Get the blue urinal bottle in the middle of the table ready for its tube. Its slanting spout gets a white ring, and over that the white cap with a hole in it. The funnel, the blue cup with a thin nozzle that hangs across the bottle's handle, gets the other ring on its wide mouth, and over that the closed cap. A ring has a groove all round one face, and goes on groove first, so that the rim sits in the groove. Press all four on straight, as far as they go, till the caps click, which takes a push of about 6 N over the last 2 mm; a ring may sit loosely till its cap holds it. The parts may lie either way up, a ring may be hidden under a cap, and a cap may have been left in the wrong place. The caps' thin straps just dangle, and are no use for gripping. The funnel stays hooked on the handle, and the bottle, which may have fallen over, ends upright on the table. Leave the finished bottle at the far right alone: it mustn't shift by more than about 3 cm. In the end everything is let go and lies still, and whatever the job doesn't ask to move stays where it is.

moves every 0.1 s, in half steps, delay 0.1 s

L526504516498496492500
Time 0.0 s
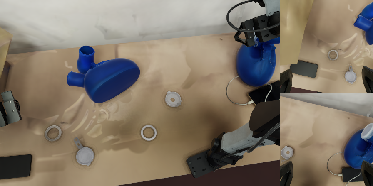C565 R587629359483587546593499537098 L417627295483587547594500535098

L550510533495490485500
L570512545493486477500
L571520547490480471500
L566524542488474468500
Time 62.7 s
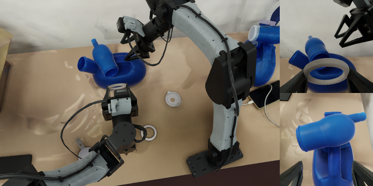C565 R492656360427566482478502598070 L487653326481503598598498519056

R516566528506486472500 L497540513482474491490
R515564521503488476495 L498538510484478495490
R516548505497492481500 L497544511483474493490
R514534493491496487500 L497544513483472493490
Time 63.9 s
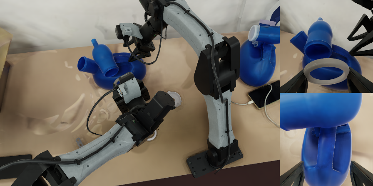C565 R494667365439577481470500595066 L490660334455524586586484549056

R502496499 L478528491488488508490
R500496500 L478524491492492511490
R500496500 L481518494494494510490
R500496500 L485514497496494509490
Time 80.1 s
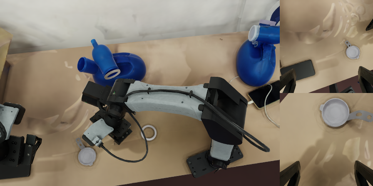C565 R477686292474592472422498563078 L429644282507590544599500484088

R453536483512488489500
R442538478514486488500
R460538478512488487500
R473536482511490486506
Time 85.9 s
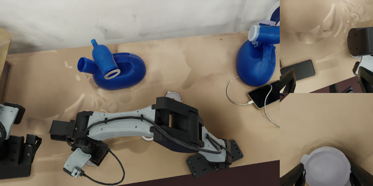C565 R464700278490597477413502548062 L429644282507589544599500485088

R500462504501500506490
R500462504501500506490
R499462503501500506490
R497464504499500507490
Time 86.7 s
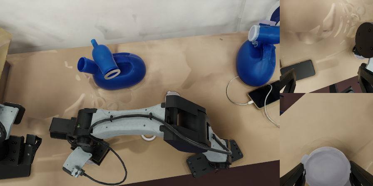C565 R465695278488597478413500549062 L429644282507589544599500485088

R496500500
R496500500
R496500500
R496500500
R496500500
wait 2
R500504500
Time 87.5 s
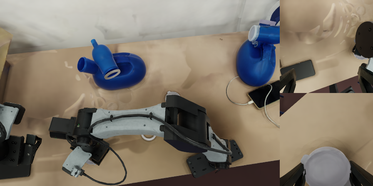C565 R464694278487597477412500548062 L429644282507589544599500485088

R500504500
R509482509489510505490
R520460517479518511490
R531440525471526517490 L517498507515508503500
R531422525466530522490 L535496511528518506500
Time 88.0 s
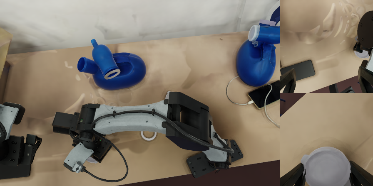C565 R467693280485595473415501552062 L429644282507589545599500485088

R525416519465532524490 L550494515540524509500
R524422512463532524490 L553490520547524508500
R526428511462532522490 L551486530549522509500
R526430511459532521490 L549486535550522510500
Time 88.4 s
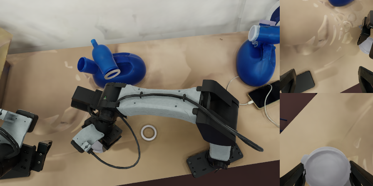C565 R472680286469587462424502565062 L437644282511580558596508472088

R524428512460530523490 L550482537552522509500
R526426511460530523490 L549480538552522509500
R526424511460530523490 L549474538555522510500
R526424511458530524490 L551472539556522509500
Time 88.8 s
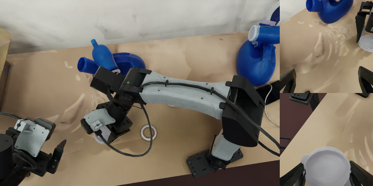C565 R477670290453576454436507576062 L446645285518566573590518461088

R524424512458530524490 L552470536557524511500
R525424514457530522490 L554468535557524511500
R525424514457528522490 L554464535559524510500
R526422516458528524490 L556462534561524509500
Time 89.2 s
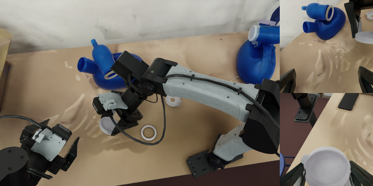C565 R482659295437561451449515584062 L455645288526549583583532455088

R526424516458528524490 L556460530561524509500
R526424516458528524490 L557456529563526508500
R524422517458528524490 L558450526563526508500
R525422519458528524490 L559450524564528508500
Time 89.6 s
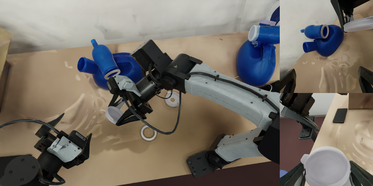C565 R487647299423544453461526588062 L463644292535531588575547454088

R526422520458528524490 L565452521562530507500
R525422523460528523490 L567454517562532507500
R514442515471518517490 L569450512564532506500
R503462505481508512490 L569444508568534506500
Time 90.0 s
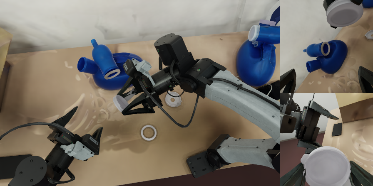C565 R492637303412527460472539588062 L471644296546513588566561457088

R496484500490502507490 L564444501565532505500
R497498499493500504490 L555438497562530502500
L546440493556526500500
L529450487542520499500
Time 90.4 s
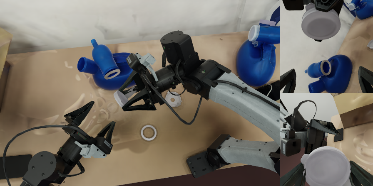C565 R492633304411522460472543586062 L481643299558497582557573462088

L524460486536516500500
L520468486531514500500
L521482492526514502500
L521488494524512503500
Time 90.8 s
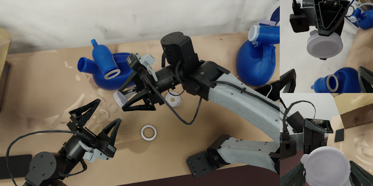C565 R492633304411521460472544585062 L485638299564485576555578469088

L519484493524512503500
L518480495526510502500
L512478494521508501500
L506476495518506500500
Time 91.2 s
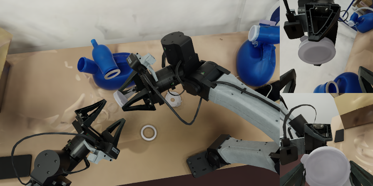C565 R492633304411521460472543586062 L488639299568482571551581471088

L502474495515504499500
L500480496511502499500
L499486498509500500500
L499490498507500501500
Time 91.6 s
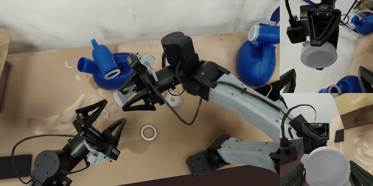C565 R492633304411521460472543586062 L489638298569479569551582474088

L500490500
L500494500
hold
hold
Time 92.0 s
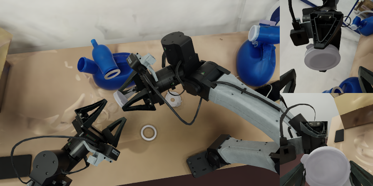C565 R492633304411521460472543586062 L489636298569477568551583476088

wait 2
L503494505
L507486510
L513482516
L518486518
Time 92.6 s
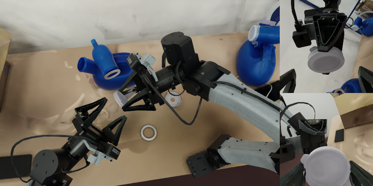C565 R492633304411521460472544586062 L489634299569475568552583478088

L518498518
L517508516493500504500
L516512514493500504500
L513510509494500501500
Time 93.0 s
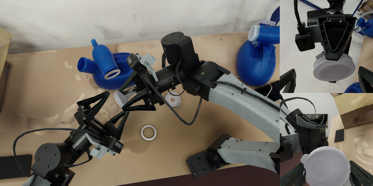C565 R492633304411521460472544586062 L491631302569475568552583478088

L515508508
L515506508
L510502506
L506502504
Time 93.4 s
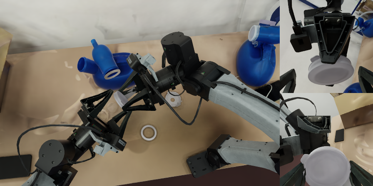C565 R492633304411521460472544586062 L493632303570476568551583477088

L504504500
L504504500
L504504500
L504504500
L503504501
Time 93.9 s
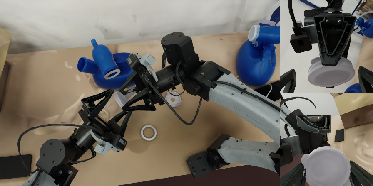C565 R492633304411521460472544586062 L493632303569476568551583477088

hold
hold
hold
hold
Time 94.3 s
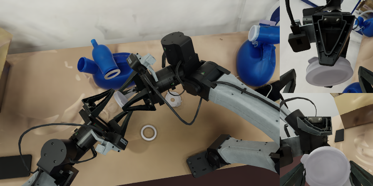C565 R492633304411521460472544586062 L493632304569477568551583476088

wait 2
L503496496
L504496495
L504496494
L500494496
L498494496
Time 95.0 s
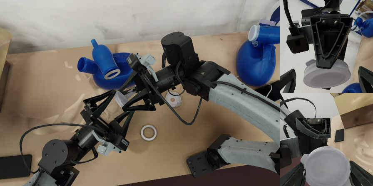C565 R492633304411521460472544586062 L494633303570477568551583476088

L496494497
L496492497502500499460
L496492497502500499460
L496492497502500499460
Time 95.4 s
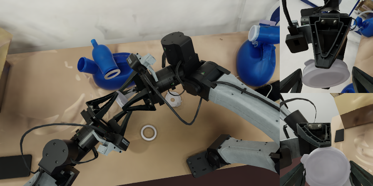C565 R492633304411521460472544586062 L494633303569478568551583475066

L498492496502500499460
L498492496502500499460
L496492497502500499460
L496492497
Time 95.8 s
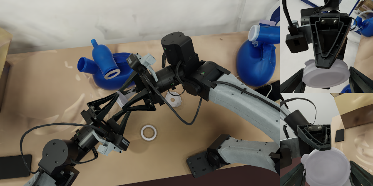C565 R492633304411521460472544585062 L494633303569478569551583475062

L498494496
L500494496
L499494498
R499500503502502499523 L499494498
